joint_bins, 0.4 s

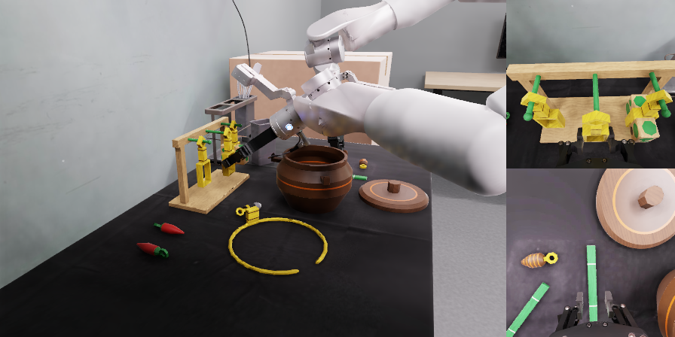R joints 95 19 -126 -58 0 -59 57, 464 -173 57, -20 -1 -98, -6 100 0, 31. L joints -51 6 61 -63 -71 23 53, 654 38 90, 80 3 -59, 4 -100 0, 34. Camera 275 695 364, 42 -83 -37, -90 -44 -2

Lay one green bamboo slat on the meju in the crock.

128 128 128 128 128 128 128 111 122 123 128 142 129 127 120 107
